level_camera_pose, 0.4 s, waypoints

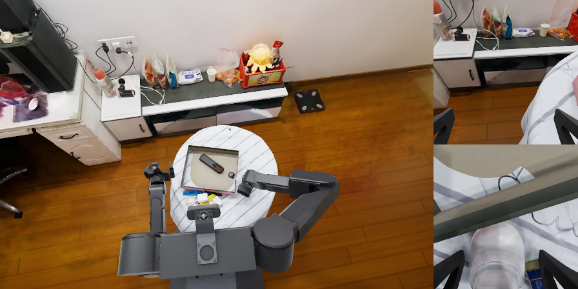R 142 1210 325, -2 100 1, 44 -1 90, 73. L -308 1135 429, -9 37 92, 100 3 9, 99. Camera 1238, -1 90 43, 100 1 0
R536802331498600501544499590073 L423784357491537592600503509099

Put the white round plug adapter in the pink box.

R536804331499600501544500590074 L423783358
